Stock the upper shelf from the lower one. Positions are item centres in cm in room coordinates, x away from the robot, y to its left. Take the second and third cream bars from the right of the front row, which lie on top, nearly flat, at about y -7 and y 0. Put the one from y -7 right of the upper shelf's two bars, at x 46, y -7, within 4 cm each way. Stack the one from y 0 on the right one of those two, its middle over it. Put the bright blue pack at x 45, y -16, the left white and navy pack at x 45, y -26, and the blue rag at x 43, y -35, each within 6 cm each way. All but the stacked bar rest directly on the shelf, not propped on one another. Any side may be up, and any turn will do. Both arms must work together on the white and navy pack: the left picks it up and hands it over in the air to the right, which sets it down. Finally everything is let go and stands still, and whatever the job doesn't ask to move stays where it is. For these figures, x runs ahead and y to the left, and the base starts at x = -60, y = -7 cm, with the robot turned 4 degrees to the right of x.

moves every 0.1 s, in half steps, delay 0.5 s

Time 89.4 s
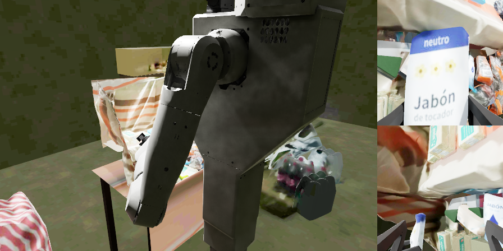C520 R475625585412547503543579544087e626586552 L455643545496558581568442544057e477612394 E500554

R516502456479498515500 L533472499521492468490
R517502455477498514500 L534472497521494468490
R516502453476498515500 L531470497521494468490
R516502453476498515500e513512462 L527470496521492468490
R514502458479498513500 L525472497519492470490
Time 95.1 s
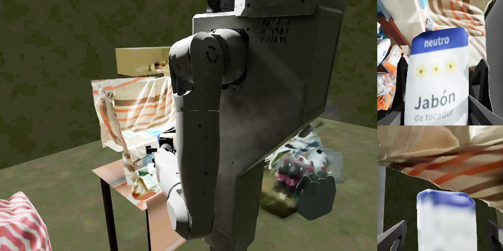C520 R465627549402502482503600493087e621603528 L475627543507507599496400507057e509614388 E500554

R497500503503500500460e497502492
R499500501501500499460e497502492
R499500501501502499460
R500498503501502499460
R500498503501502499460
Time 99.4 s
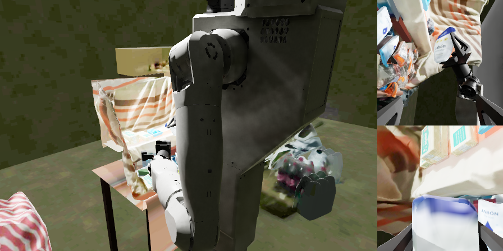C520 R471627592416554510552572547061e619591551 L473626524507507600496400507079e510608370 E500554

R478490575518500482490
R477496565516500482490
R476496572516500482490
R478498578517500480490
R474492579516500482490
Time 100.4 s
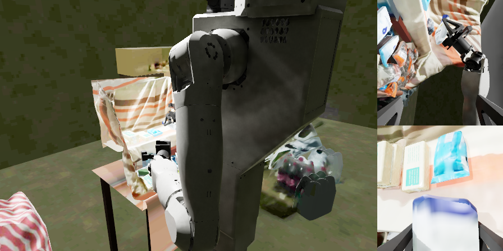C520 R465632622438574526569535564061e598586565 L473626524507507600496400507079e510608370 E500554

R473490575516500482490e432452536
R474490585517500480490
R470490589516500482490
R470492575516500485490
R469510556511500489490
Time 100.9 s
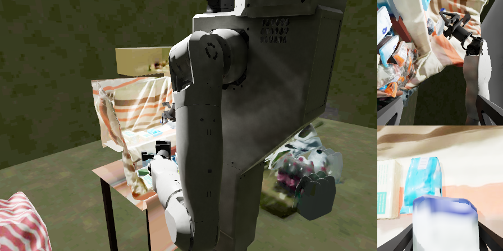C520 R460635639453581535573513567061e582582571 L473626524507507600496400507079e510608370 E500554

R470526544507500493490
R476528535506502494490
R481520527e449478497
R486516520e462480498
R486506520
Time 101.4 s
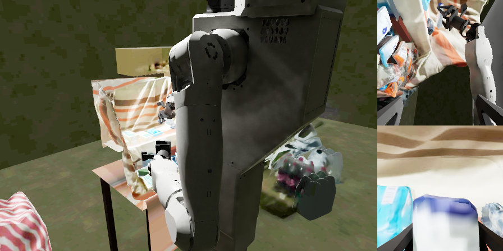C520 R455639656466583544572493569061e565574576 L473626524507507600496400507079e510608370 E500554

R491502520
R493502516
R494504511
R494504508
R496502507
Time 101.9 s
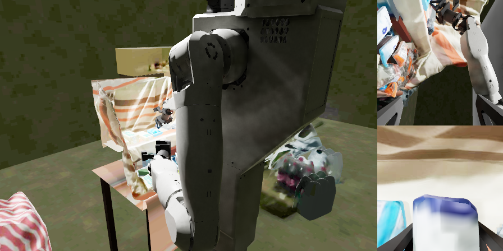C520 R450649660468584545571489570061e552571574 L473626524507507600496400507079e510608370 E500554

R497502508
R500500508
R500494508503500500514
R500490508503500500514
R500490508503500500513
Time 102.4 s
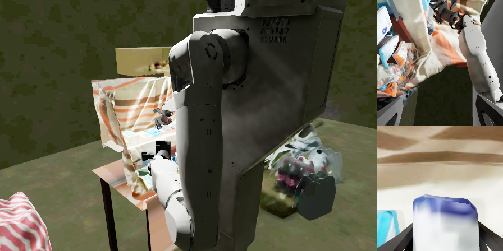C520 R449652661468583545572489569061e547571572 L473626524507507600496400507079e510608370 E500554

R500492508
R503494508
R501496504
R501496501
R501496501
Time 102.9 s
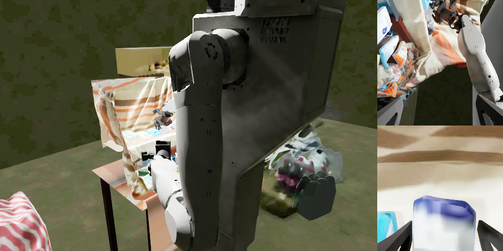C520 R449653662468583546572490569072e545571572 L473626524507507600496400507079e510608370 E500554

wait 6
R507462487
R514428472
R530412462499500507500
R554424464500500508500
R568452461500500508500
R572484460500500508500
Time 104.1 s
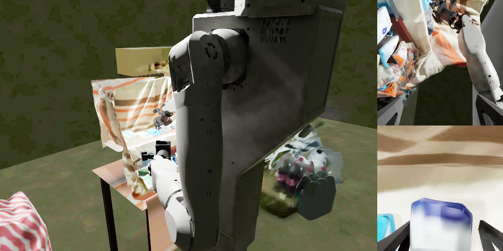C520 R449651662468582547572488569073e547571572 L473626524507507600496400507079e510608370 E500554

R561498462499500507500
R538500476e557490506
R524490482500500506500e545486509
R517474486501500510500
R518472487501500510500
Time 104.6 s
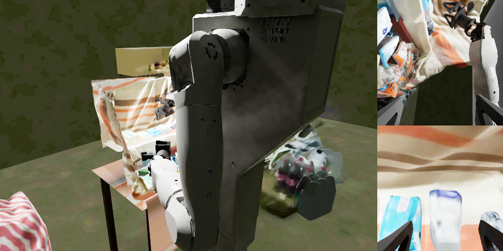C520 R454631653461579548572493569073e569572578 L473626524507507600496400507079e510608370 E500554

R525488492
R524500490499502501500
R520502486
R514498486497500503500
R513492490
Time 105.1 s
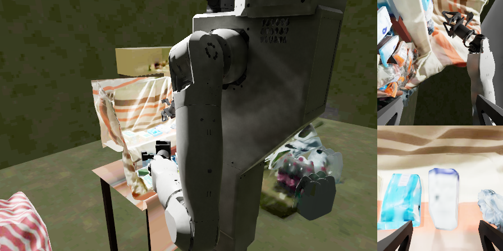C520 R462629647456576548572498570073e584572579 L473626524507507600496400507079e510608370 E500554

R514490494501500504500
R511494494
R509500494
R504502496
R501498499
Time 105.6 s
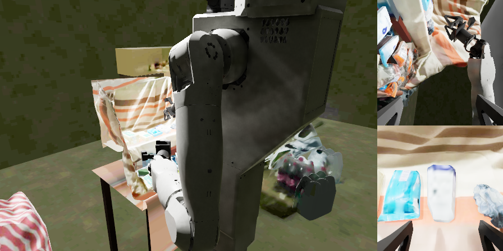C520 R466628645455575548572499569073e590572579 L473626524507507600496400507079e510608370 E500554

hold
hold
hold
hold
hold
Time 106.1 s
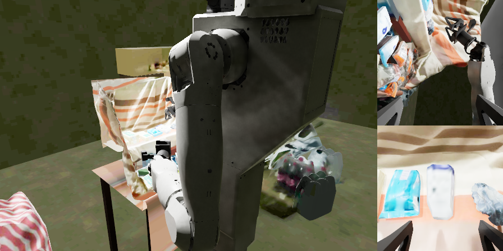C520 R467627644454574548572500569073e593571579 L473626524507507600496400507079e510608370 E500554

hold
hold
hold
hold
hold
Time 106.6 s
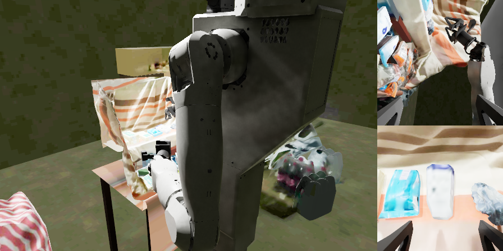C520 R467627644454574548572500569073e593571579 L473626524507507600496400507079e510608370 E500554

hold
hold
hold
hold
hold
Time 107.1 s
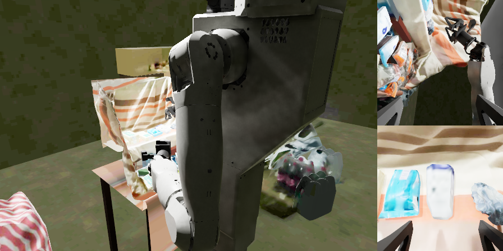C520 R467627644454574548572500569073e593571579 L473626524507507600496400507079e510608370 E500554

done
